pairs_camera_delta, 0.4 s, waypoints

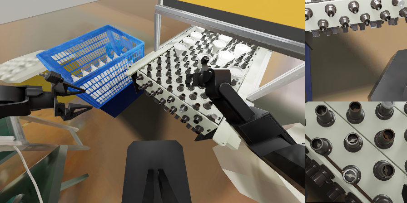R 247 -115 500, -1 -10 100, 100 -1 1, 99. L -284 -10 360, 60 -5 80, 59 70 -40, 99. Base. Camera 587, 0 -49 -87

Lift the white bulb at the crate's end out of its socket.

R: position x=+0 y=+0 z=+0 rotation rx=+0.0 ry=+0.0 rz=-0.2 | L: position x=+0 y=+0 z=+0 rotation rx=-0.1 ry=-0.6 rz=-0.2 | base forward=+19 left=+6 turn_left=+0.0
